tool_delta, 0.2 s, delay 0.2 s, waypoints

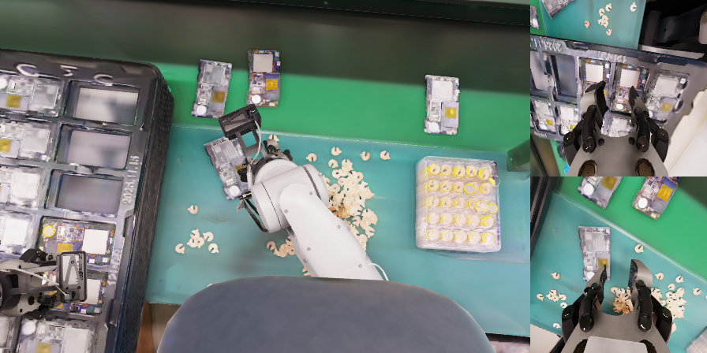R -12 966 245, -21 85 48, 91 -1 42, 38. L -316 837 11, 39 91 15, 7 13 -99, 38. Camera 1028, 0 98 21, 100 0 0

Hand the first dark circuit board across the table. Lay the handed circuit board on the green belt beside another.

R496464513503500497501 L466534498492502517501
